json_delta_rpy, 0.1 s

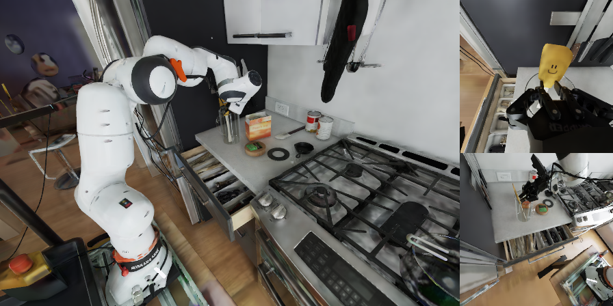R 666 318 190, 13 77 -63, 99 -16 1, 33. Camera 43 -478 593, 50 66 -57, 75 -66 -10

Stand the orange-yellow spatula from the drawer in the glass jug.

{"arm": {"position": {"x": -0.9, "y": -4.6, "z": 6.9}, "grip": 0.37}}
